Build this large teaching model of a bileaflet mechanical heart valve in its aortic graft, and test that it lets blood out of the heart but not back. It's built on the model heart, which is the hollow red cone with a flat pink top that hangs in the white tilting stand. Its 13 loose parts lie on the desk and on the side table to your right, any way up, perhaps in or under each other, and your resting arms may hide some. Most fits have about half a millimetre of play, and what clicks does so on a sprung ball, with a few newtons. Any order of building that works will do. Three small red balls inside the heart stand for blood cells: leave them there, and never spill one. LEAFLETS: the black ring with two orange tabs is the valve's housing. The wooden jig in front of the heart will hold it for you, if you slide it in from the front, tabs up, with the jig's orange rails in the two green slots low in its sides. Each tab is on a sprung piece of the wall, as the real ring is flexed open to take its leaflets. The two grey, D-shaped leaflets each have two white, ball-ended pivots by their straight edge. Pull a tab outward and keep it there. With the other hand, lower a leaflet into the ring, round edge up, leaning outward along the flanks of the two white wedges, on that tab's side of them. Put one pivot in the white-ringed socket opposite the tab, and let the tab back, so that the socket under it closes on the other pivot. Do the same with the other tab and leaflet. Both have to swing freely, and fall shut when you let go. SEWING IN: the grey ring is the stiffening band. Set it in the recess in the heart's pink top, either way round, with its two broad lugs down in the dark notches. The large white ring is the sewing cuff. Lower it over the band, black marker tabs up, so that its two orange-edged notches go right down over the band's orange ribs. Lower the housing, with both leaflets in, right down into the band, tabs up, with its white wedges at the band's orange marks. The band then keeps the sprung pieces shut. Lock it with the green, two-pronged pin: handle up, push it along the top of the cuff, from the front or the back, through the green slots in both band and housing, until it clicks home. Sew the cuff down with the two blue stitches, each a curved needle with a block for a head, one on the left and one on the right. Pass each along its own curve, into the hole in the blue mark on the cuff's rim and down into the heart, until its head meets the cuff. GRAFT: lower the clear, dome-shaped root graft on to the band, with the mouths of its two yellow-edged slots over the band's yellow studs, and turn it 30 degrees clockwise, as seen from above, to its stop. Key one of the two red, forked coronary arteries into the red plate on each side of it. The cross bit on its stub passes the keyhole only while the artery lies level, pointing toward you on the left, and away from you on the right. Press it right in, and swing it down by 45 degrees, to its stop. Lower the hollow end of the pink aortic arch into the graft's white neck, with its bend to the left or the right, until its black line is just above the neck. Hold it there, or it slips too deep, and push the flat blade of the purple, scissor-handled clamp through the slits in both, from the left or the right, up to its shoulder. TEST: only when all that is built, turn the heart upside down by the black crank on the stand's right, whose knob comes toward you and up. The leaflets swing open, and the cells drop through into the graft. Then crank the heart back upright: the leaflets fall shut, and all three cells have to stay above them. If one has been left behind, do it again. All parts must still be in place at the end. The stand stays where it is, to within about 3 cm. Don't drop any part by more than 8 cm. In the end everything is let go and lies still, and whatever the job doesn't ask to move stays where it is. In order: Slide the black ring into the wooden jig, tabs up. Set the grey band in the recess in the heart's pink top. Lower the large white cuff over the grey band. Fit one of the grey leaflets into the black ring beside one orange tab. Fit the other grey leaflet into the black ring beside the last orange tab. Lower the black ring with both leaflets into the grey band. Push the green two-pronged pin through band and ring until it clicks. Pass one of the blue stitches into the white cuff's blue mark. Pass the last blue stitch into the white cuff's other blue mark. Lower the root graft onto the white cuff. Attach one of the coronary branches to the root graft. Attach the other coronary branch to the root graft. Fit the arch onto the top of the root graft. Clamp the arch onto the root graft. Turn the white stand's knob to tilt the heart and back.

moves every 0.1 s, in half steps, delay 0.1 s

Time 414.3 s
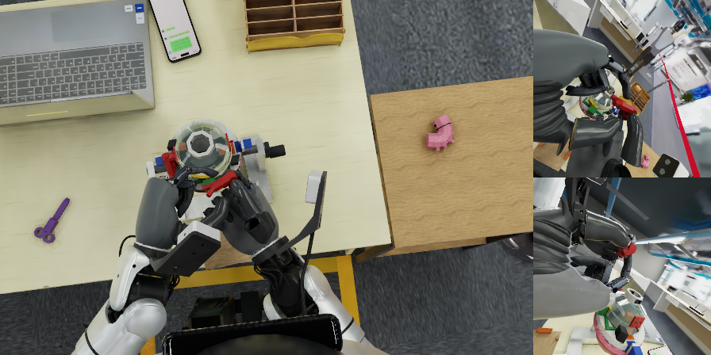C579 R487726293447425539452564560011e550745206 L482724290583533544537525411031e419741202

hold
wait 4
L500500500500500500470
L500500500500500500470
L501502498499500502493
L500502500499500502494
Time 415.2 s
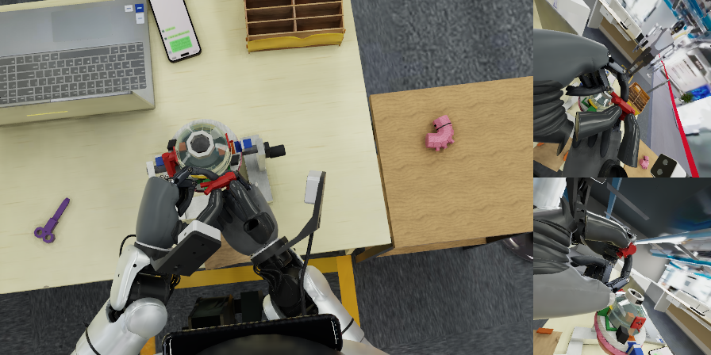C579 R487726292447425539452564560011e550745206 L482724290583533545538526411009e419741202

L500502500500500500494
L500502500500500500494
hold
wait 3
R502500501500500500508
hold
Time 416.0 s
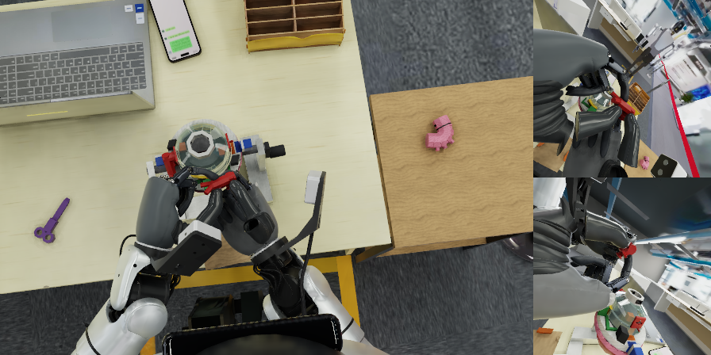C579 R487726292447425539452564560010e550745206 L482724290583533545538526411009e419741202

hold
hold
hold
R502500501502500501514
R502500501
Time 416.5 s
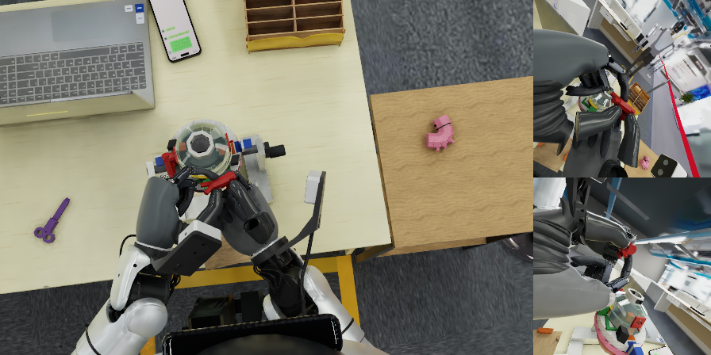C579 R487726293447425539452564560012e550745206 L482724290583533545538526411008e419741202

R500498500500500500496
R498500496500500500492
hold
hold
hold
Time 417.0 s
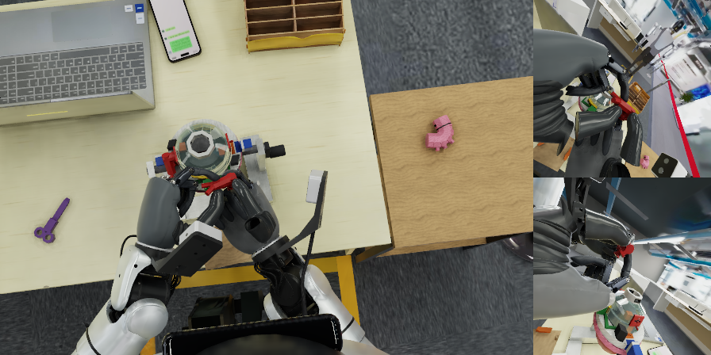C579 R488726293448424539453564560013e550745207 L482724290583533544537526411008e419741202

hold
R497500498500498500505
R497500498500498500505
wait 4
R498498499500500500506
R498498499500500500506
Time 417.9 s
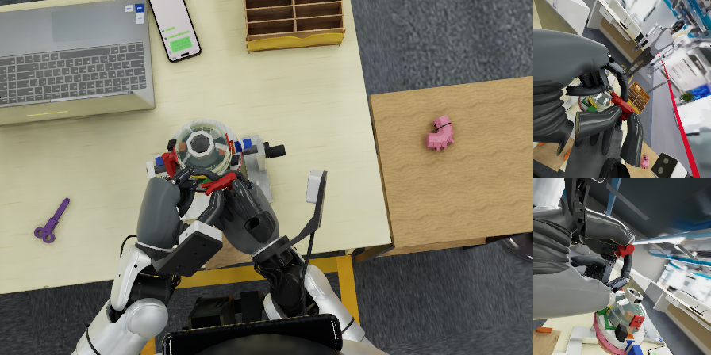C579 R488726293447424539452564560015e550745206 L482724290583533545537526411008e419741202

hold
hold
hold
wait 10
R499502502500500500515
R499502502500500500514
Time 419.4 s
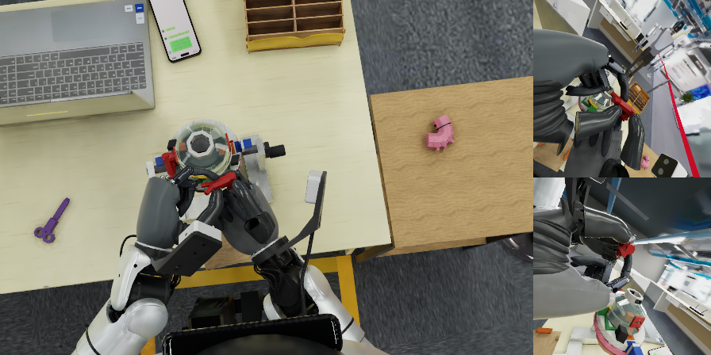C579 R487726293447424539452564560021e551745207 L482724290583533545538526411008e419741202

R503512505500500500507
R509520507e530510526
R514524511e538512530
R513524510
R517530511
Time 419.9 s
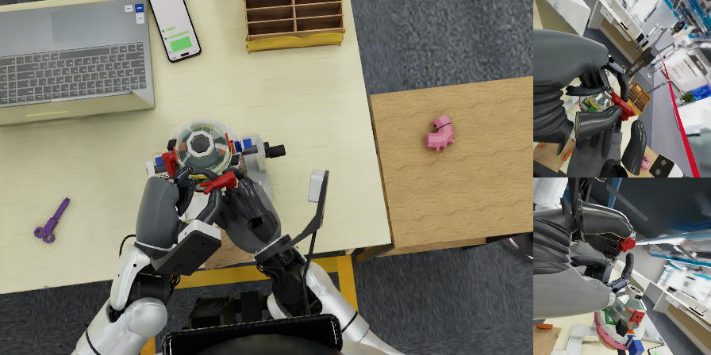C579 R489729293448424538451563560030e555746210 L482724290583533545538526411008e419741202

R522536514
R520532513
R517526511e524504519
R509516507e518504516
R502508504
